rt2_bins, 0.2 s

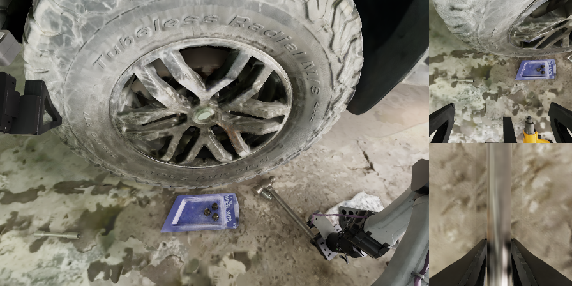R 245 -364 28, 30 23 -93, 55 -83 -3, 21. L 272 273 617, 47 1 -88, 2 -100 0, 90. Camera 45 -3 872, 59 -1 -81, -1 -100 1

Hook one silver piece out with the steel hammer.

0 112 130 127 131 128 125 255 128 128 128 128 128 128 0
